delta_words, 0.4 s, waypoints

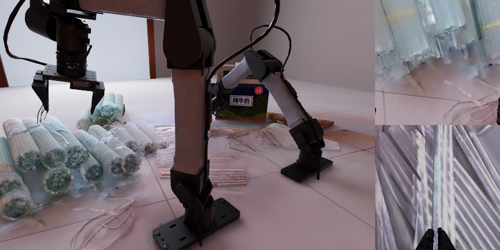R 18 350 1000, -79 58 -19, -24 0 97, 6. L -281 141 512, -27 95 14, 90 20 39, 93. Camera 383, 0 34 94, 100 0 0

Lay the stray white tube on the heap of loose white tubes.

R open 14 L right 0 tipaway 0 open 1
